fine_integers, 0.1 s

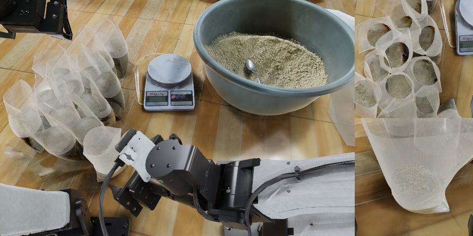R 111 100 101, 40 78 -48, 89 -46 0, 95. L 270 241 308, 46 1 -89, -2 -100 -2, 98. Camera -80 -6 545, 58 1 -81, 2 -100 -1
11101,10049,10115,-19910,-12079,-11724,9518,26957,24113,30775,-30358,343,-7469,9820

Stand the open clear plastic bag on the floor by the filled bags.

done
